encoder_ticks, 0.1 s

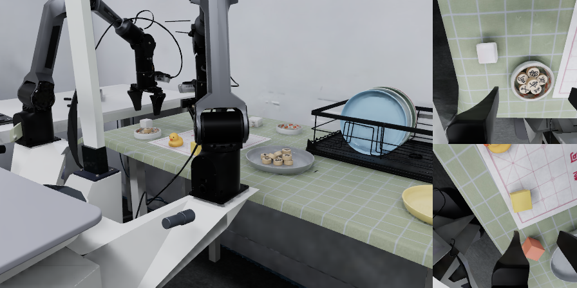R joints 42 108 -70 -2 54 -13, 273 -72 95, 1 0 -100, 82 -58 1, 58. L joints -6 111 -72 -2 54 -1, 360 245 88, -1 -1 -100, -16 -99 1, 99. Camera -567 -676 372, 79 54 -30, 57 -82 0
2526,3282,1253,2022,2662,1898,58,1985,3309,1227,2028,2666,2038,99

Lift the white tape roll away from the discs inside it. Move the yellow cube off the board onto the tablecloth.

2552,3330,1167,2031,2703,1833,58,1943,3288,1265,2035,2644,2002,100
